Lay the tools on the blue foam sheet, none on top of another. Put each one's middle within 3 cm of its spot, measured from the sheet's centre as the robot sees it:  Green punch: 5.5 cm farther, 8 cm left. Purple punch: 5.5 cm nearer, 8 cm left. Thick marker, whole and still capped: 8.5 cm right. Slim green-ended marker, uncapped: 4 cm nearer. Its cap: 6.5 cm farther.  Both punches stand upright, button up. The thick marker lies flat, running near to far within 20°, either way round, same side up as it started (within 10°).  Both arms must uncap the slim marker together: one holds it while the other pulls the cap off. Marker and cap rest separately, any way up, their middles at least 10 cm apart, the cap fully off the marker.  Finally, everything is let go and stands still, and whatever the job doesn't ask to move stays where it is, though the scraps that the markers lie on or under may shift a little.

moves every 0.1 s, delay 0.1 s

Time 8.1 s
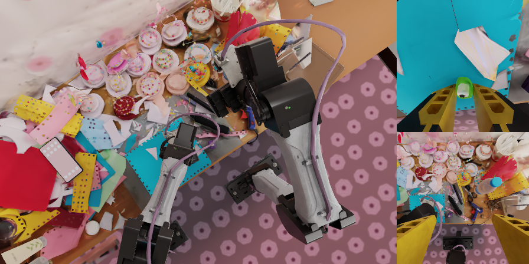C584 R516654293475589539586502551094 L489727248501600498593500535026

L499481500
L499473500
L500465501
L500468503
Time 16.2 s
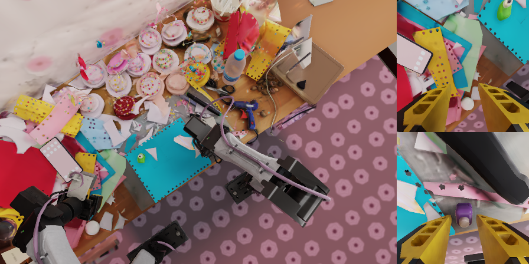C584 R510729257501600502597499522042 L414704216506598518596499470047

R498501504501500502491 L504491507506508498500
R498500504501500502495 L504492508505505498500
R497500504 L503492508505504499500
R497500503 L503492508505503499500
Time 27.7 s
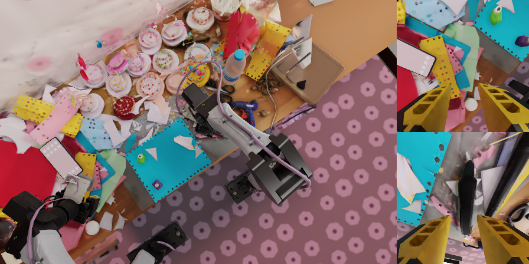C584 R508723276500600500545500590045 L414701217510597523593499464047

R496495505
R496496503
R497498500
R499499498
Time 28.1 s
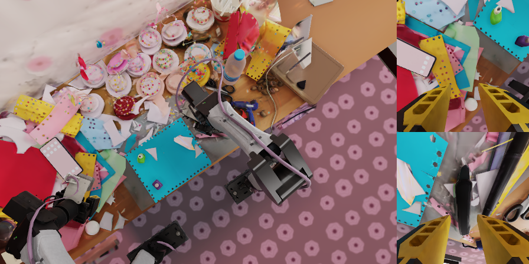C584 R507722278498600501545500589045 L414701217510597523593499464047

R499500498
R500500499
hold
hold
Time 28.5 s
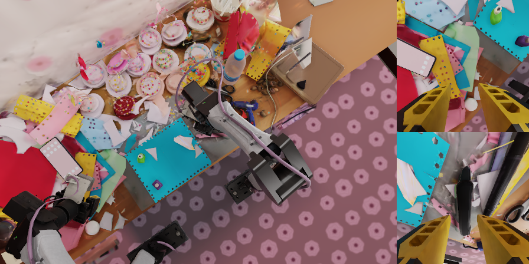C584 R507722278497600501545501589045 L414701217510597523593499464047

hold
R500506501
R499512502
R499516502500500499495
R499519501500500499495
R501519499
R502518498
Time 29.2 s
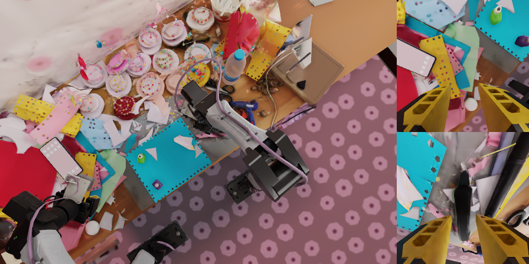C584 R506725279497600501545500589040 L414701217510597523593499464047

R502517498
R502516498
R502512498500500499494
R502509497500500499494
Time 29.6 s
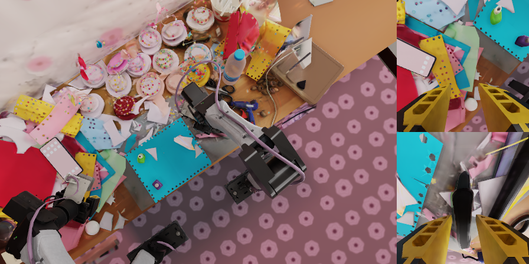C584 R506728279497600502545500589039 L414701217510597523593499464047

R502507497
R503507496
R504507496
R504507495
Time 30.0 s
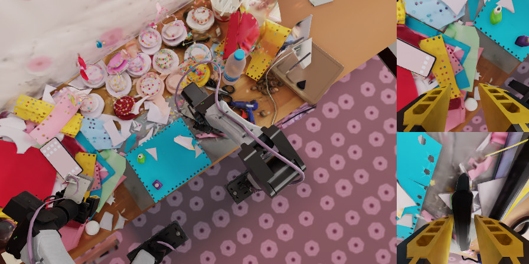C584 R505729279496600502545500589035 L414701217510597523593499464047

R504506496499500498465
R502504498499500499465
R501502500500500499473
R501502499500500499473
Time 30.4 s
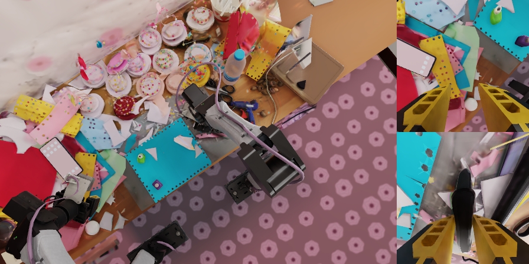C584 R506730278497600501545500589028 L414701217510597523593499464047

R502502499499500499473
R502493499
R502483499
R500475499
R500467500
R497469503
R496474505503500502490
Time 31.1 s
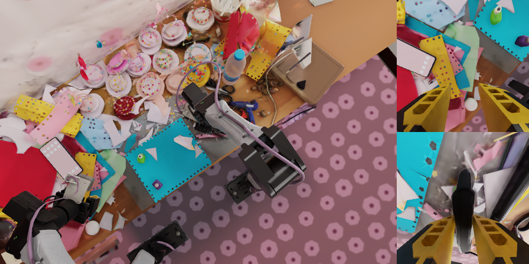C584 R507727277499600498545502589028 L414701217510597523593499464047

R497482504503500502490
R497485504503500502490
R496486505503500502490
R496486505504500503490
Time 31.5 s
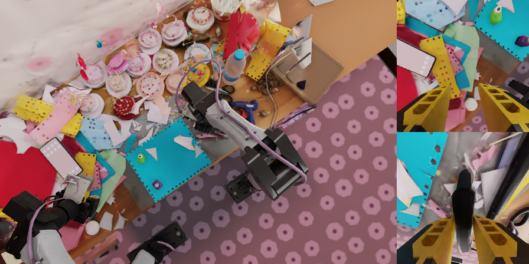C584 R508725277500600498545502589028 L414701217510597523593499464047

R496487506504500503490
R497491504503500502490
R498496503
hold
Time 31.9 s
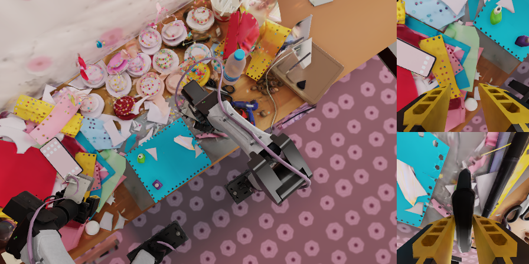C584 R506721278497600501545500589028 L414701217510597523593499464047

hold
hold
R495501495499504500490
R491501490499508500490
R484500482500514500490
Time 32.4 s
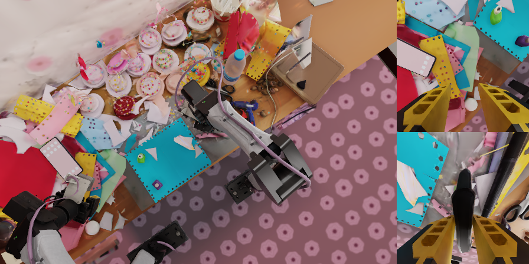C584 R506721278497600501547500588028 L414701217510597523593499464047

R479500475500518500490
R476499470500523500490
R476499468500527500490
R477499467499530500490
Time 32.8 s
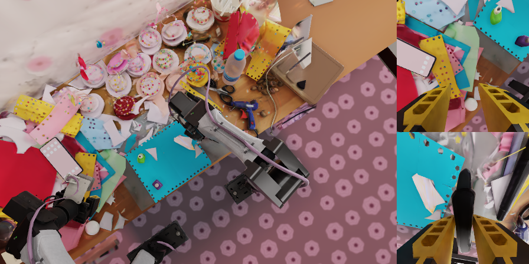C584 R498721271498600502558500581028 L414701217510597523593499464047

R478500469499530500490
R484500478500524500490
R485503483500523501490
R486506486500522501490
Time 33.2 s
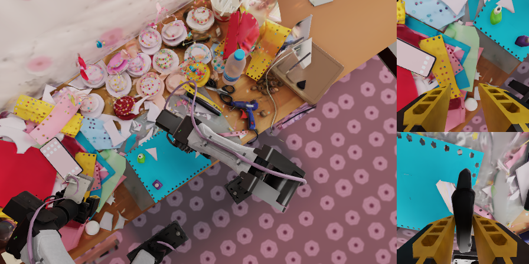C584 R492721261499600502575499566028 L414701217510597523593499464047

R488507489500518501490
R491511493500512500490
R493515496499508500490
R495517496499505500490
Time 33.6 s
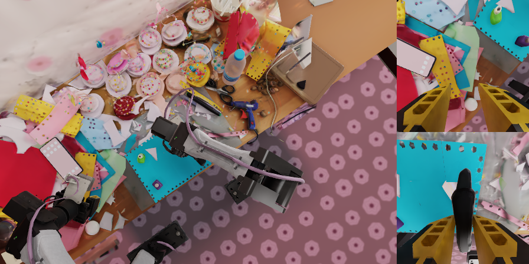C584 R489721258499600503584499554028 L414701217510597523593499464047

R496517496
R498515495
R501516495
R502517495
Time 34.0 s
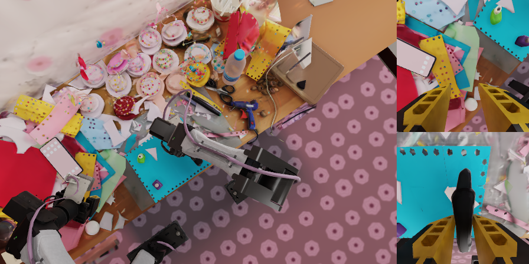C584 R487724259498600503586500551028 L414701217510597523593499464047

R503519495
R503517495
R503514495499499498521
R503511495499499499521
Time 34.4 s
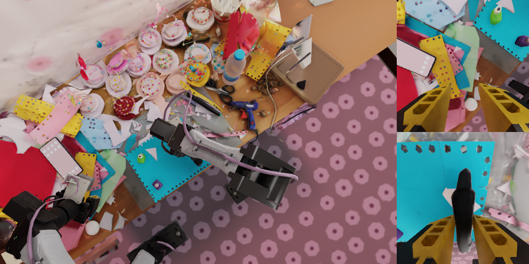C584 R487726259498600503586500551028 L414701217510597523593499464047

R503510495499499498519
R505510495
R505510495
R505509496
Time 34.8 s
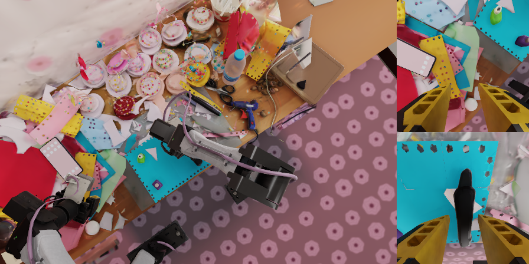C584 R486727258498600503586500551048 L414701217510597523593499464047

R503505498
R501502500
hold
hold
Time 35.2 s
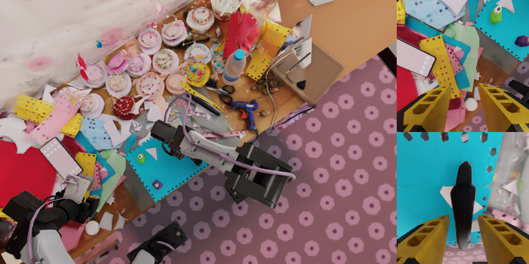C584 R487729257499600502586499551048 L414701217510597523593499464047

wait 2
R500492500502499502500
R500484500504497505500
R501472503508494509500
R501461507512492513500
